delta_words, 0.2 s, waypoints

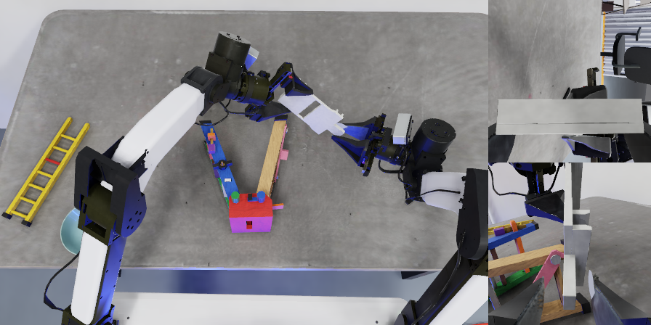R 203 702 388, -92 8 39, 40 21 89, 31. L 111 653 438, 89 46 7, 46 -89 -1, 72. Camera 839, 0 91 41, 100 0 0

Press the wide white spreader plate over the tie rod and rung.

R right 0 close 31 L right 3 up 13 away 3 tipaway 2 tipright 2 close 41
